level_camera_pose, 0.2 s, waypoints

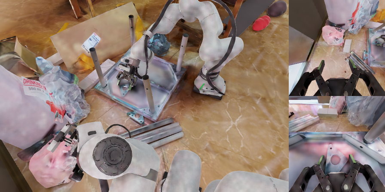R -152 999 718, -37 55 -75, -89 2 45, 86. L -210 612 146, -46 87 20, 40 0 92, 85. Camera 1024, 0 84 54, 100 0 0
R462750430463555425411502545086 L447653287454587520540500592085

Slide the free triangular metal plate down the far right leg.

R462752429462555425411500546086 L447653287454587520540500592086
